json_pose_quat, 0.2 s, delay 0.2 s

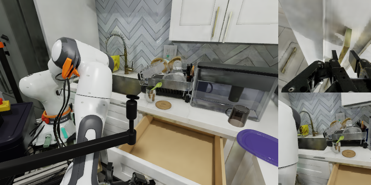R 301 -513 96, 96 -14 -25, 28 20 94, 27. Camera 110 -771 664, 42 80 -42, 89 -46 0
{"arm": {"position": [0.301, -0.513, 0.096], "rotation": [0.507, 0.533, 0.585, 0.343], "gripper": 0.027}}

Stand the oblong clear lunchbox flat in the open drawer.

{"arm": {"position": [0.296, -0.514, 0.095], "rotation": [0.503, 0.536, 0.585, 0.343], "gripper": 0.033}}
